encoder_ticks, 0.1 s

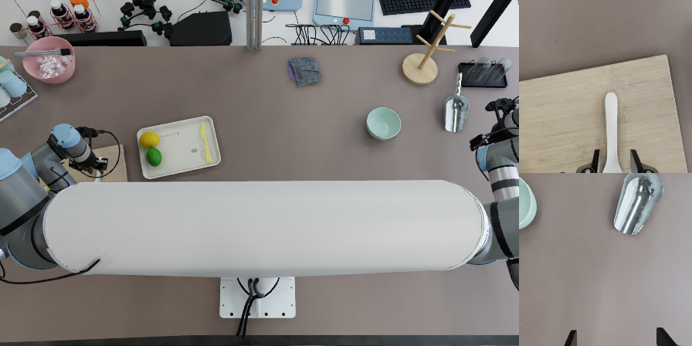R joints 89 -102 102 -86 137 -7, 413 -793 209, 2 5 -100, 18 -98 -4, 88. L joints -51 -80 -100 -123 -123 -51, 392 603 63, 0 0 -100, 1 -100 0, 38. Camera -187 21 1591, 35 -2 -94, -2 -100 1
3062,886,3205,1066,3610,1973,88,1463,1135,914,647,647,1470,38

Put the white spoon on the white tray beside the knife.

3062,886,3205,1066,3610,1973,88,1466,1135,922,638,649,1467,38
